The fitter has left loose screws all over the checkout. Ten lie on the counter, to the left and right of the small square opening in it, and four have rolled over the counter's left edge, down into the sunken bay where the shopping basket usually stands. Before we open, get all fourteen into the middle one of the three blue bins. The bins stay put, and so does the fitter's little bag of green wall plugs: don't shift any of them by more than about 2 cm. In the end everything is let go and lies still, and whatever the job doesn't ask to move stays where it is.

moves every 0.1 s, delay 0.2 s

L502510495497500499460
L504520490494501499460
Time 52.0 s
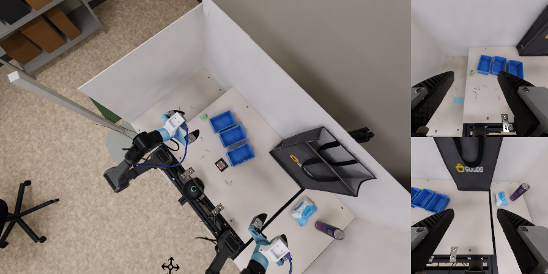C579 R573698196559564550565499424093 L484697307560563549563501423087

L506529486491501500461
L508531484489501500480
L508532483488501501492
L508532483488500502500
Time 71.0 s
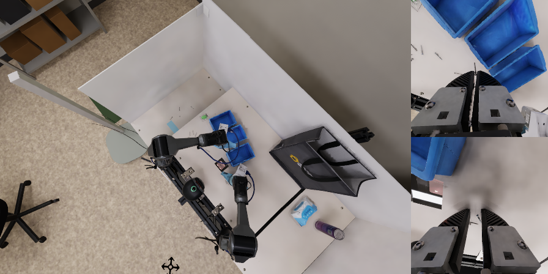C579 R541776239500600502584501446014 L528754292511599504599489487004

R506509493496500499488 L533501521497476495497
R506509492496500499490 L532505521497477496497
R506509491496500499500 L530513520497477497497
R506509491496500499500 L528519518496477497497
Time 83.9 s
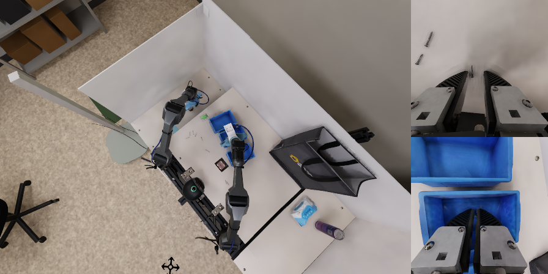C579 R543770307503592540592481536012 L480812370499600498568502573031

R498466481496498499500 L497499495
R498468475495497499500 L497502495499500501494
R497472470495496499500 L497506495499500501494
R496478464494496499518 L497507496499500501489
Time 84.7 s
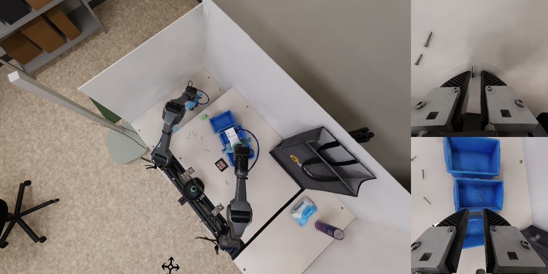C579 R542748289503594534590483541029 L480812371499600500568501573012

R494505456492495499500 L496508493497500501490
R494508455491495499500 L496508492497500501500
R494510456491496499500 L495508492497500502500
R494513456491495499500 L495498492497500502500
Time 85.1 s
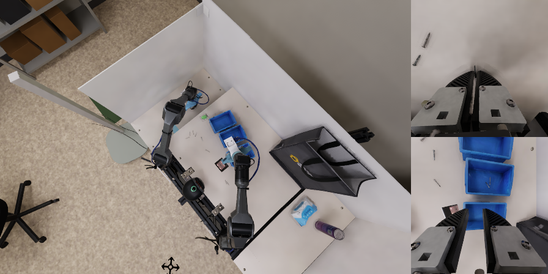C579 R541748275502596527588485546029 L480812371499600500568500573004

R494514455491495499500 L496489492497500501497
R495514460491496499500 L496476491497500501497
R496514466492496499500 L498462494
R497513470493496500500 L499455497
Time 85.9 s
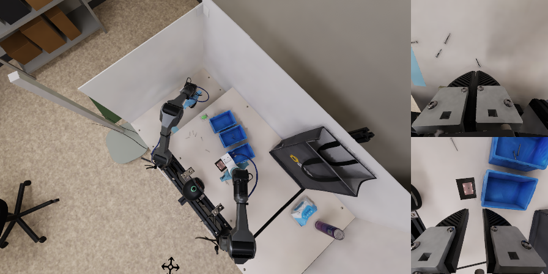C579 R538754252501599513584492553029 L479795368499600496568504573000

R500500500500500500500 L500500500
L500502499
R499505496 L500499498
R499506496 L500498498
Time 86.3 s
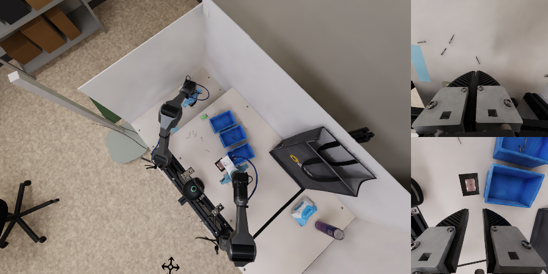C579 R538753252501599514584492554029 L479793369499600498568502573000

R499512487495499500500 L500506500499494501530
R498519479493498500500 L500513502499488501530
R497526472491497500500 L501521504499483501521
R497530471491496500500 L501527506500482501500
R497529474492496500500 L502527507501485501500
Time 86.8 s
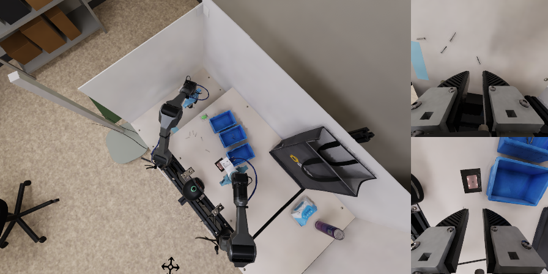C579 R538758245500600507583496555029 L479797368498600495558505581030

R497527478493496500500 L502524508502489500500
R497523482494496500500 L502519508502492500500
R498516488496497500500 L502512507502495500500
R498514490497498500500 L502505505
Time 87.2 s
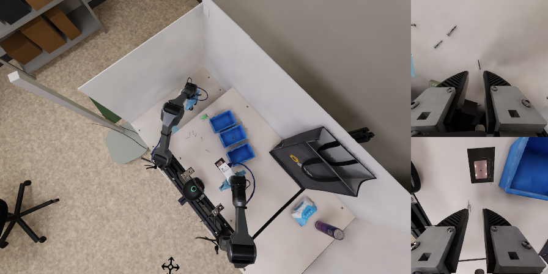C579 R537765239500600501582500558029 L479805369498600495548506588030

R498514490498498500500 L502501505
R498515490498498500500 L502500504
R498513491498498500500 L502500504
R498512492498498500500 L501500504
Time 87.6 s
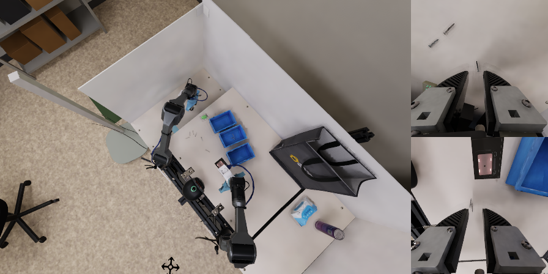C579 R537768236500600499581500558029 L479806369498600495547505588030

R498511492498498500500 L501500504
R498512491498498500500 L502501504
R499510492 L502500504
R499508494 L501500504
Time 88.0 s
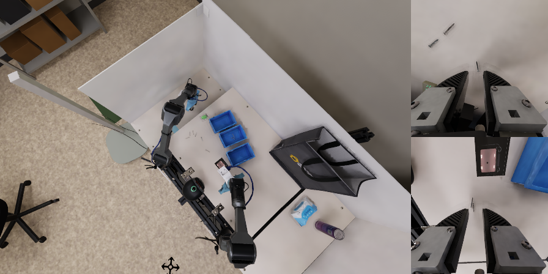C579 R537770235500600499581501559029 L479806369498600495547505588030

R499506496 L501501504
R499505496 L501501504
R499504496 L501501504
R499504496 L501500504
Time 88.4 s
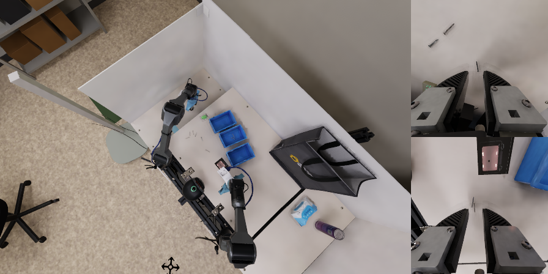C579 R537771234500600499581501559029 L479806369498600495547505588030

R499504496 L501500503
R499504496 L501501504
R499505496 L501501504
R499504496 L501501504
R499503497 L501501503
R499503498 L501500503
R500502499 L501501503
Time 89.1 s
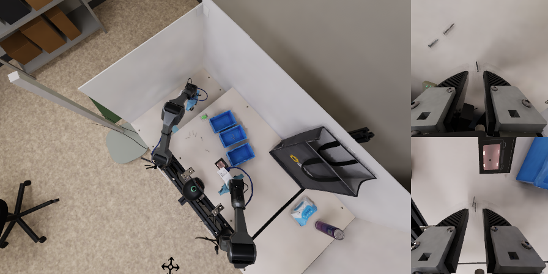C579 R536771234500600498580501560029 L479806370498600495547505588030

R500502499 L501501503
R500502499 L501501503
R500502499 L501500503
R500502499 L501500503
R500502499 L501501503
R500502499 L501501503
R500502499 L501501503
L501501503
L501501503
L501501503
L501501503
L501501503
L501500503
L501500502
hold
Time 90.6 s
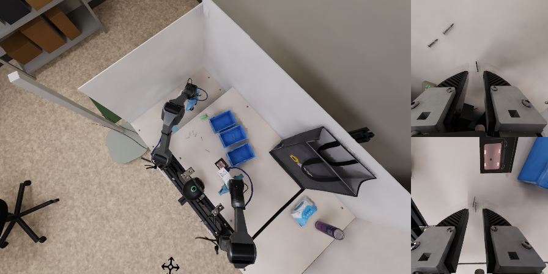C579 R536772233500600498580502560029 L479806370498600496546505589030

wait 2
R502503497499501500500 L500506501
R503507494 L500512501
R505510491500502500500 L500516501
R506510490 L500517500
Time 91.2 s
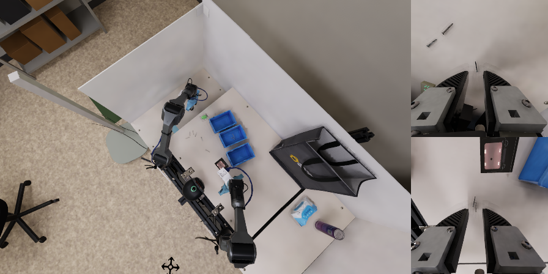C579 R536773232500600497580502560029 L479808370498600496546504589030

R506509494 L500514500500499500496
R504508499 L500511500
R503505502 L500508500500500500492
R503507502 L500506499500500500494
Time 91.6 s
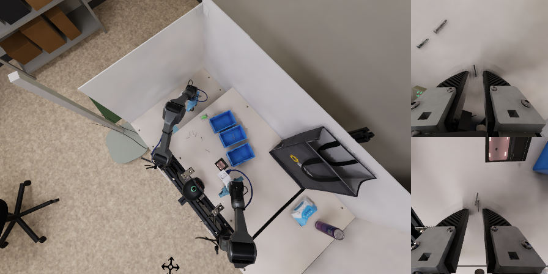C579 R537776230499600496580503560029 L479812370498600496545505589027

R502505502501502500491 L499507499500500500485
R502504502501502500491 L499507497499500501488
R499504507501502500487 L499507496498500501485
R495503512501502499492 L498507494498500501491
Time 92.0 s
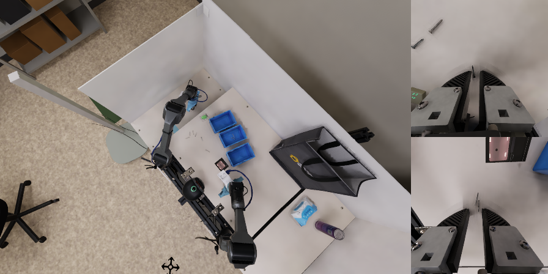C579 R536776230499600497580503560020 L480812372499600499545501589007

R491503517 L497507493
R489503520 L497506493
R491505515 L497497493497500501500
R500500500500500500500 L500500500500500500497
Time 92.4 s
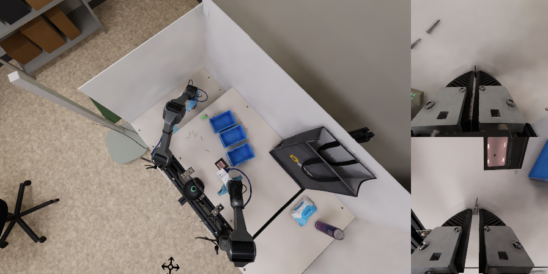C579 R535776233500600497581502559014 L480812372499600499545501589004

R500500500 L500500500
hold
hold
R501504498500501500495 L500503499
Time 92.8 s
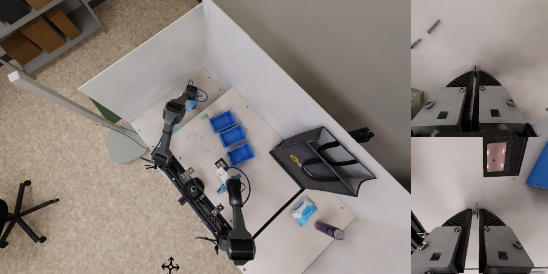C579 R534776234500600498581502559013 L480812372499600499545502589004

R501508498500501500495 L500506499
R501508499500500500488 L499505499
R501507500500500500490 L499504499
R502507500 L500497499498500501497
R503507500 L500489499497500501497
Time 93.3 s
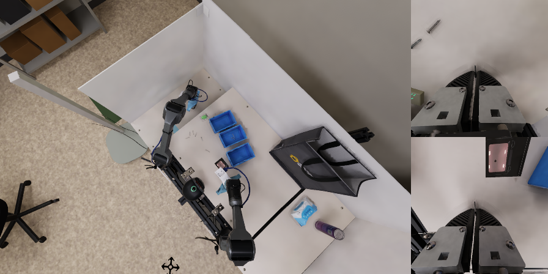C579 R533776233499600498580502559003 L480812372499600499545502589004

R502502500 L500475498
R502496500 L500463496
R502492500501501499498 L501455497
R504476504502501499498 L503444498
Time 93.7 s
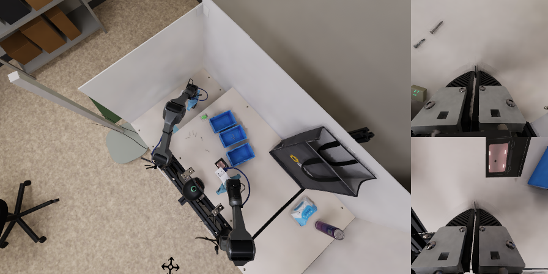C579 R533776233499600498580502559003 L480806372498600496545504589004

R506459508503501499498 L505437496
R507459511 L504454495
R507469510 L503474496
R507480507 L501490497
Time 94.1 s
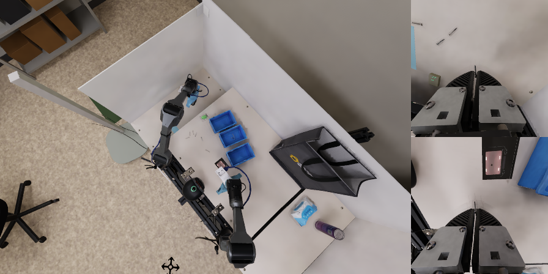C579 R534768236499600501581500559003 L481791372499600497545503589004

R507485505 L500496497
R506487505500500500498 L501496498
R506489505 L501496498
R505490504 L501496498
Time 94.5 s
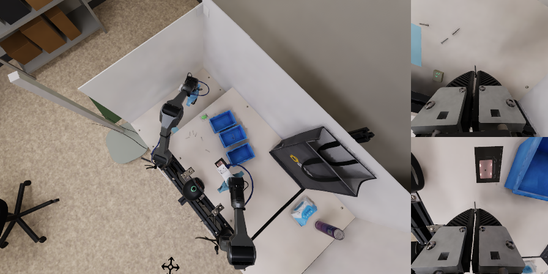C579 R535763239500600502581499559003 L482789372498600497545504589004

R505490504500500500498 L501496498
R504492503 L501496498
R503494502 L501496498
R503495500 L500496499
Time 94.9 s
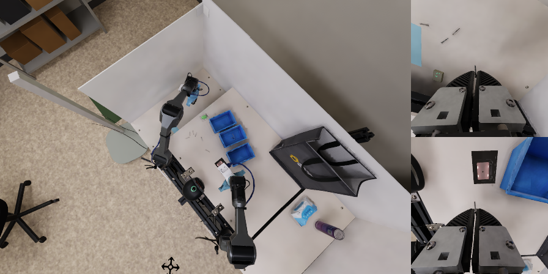C579 R536761241500600503580499560003 L482789372498600496545504589004

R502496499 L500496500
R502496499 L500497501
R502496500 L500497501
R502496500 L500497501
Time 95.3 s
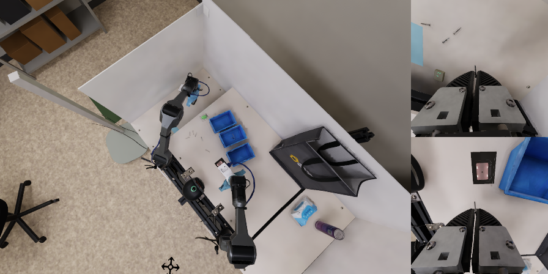C579 R536761241500600503580499560003 L482789371498600496545505589004

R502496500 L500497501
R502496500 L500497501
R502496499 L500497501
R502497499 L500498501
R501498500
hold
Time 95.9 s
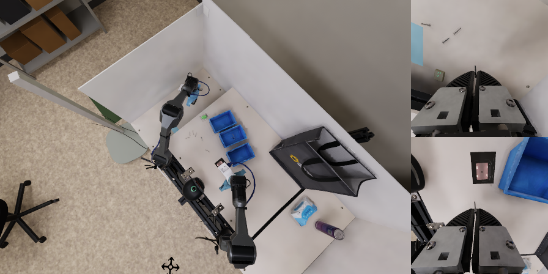C579 R537760241500600502580499560003 L482788371498600496545504589004

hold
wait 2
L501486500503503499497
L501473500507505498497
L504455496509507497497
